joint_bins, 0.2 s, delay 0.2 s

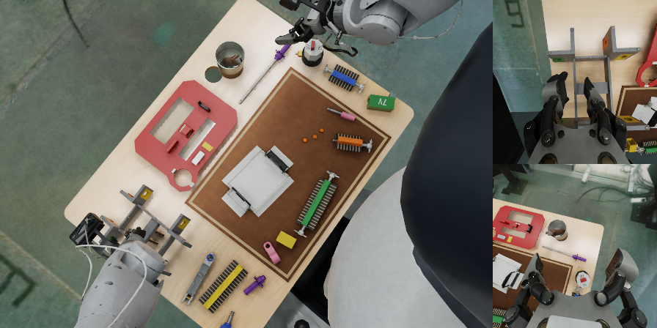R joints 19 -30 -71 -100 15 14 -28, 454 -349 219, 77 20 -60, 27 -96 2, 121. L joints 1 -64 62 -77 -57 17 10, 451 281 92, 42 0 -91, 1 -100 0, 27. Camera 224 105 1109, 10 -14 -98, -80 -60 0

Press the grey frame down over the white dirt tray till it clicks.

128 128 128 128 128 128 128 255 130 127 128 131 127 127 127 56
